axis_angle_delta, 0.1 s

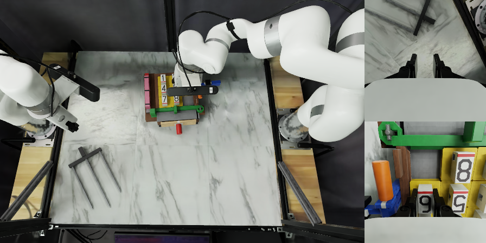R 137 -80 116, 0 1 -100, -9 100 1, 20. L -69 304 244, 0 0 -100, 56 83 0, 26. Camera -317 -66 991, 33 1 -94, 1 -100 0

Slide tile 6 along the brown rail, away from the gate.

right position: 0.4 0.0 0.0; rotation: -0.05 -0.33 -0.94 0.2; gripper: 1.7
left position: 0.0 0.0 0.0; gripper: 2.8
